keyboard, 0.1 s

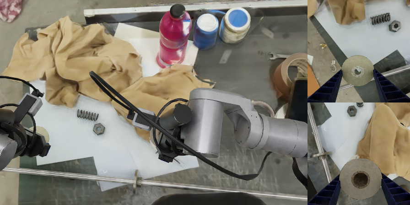R 26 972 172, -30 95 9, 31 1 95, 73. L -305 993 167, 10 97 22, 91 0 -42, 65. Camera 1096, 0 97 26, 100 0 0

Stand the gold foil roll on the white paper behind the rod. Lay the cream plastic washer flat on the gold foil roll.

R> a17 f3 s4 x41 L> x41
